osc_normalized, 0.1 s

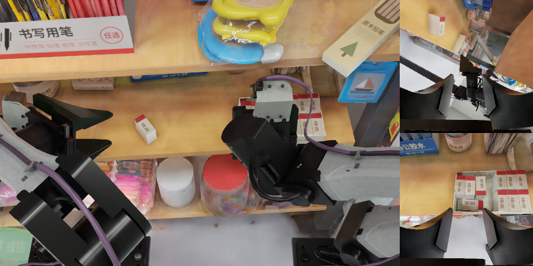R 221 -69 67, 89 6 -45, 6 -100 -2, 56. L 170 197 157, 69 -58 -44, 42 -17 89, 53. Camera -249 6 853, 51 4 -86, 2 -100 -3

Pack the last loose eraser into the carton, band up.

[-0.021, 0.190, 0.020, 0.000, -0.021, 0.173, -0.30, 0.000, 0.000, 0.000, 0.000, 0.000, 0.000, -0.23]
